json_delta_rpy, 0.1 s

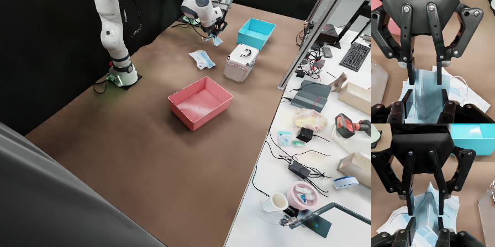R 399 -25 230, -1 61 -79, 100 1 -1, 36. L 396 8 221, 1 -61 -79, -100 -1 0, 46. Camera 859 -1158 865, -29 50 -82, 85 52 2

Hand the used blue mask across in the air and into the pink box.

{"right": {"grip": 0.00}, "left": {"position": {"x": 0.0, "y": 4.4, "z": 10.7}, "grip": 0.98}}
